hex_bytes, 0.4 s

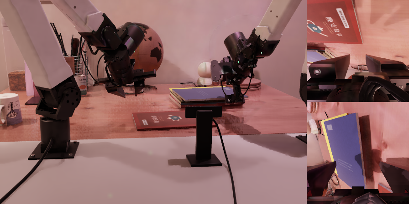R 243 228 1093, -14 66 74, 1 75 -67, 87. L -68 206 944, 13 71 69, -99 15 3, 30. Camera 296, 0 24 97, 100 0 0

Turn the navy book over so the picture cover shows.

78888F8C48217FB7210167FD8058027F1806804AB9
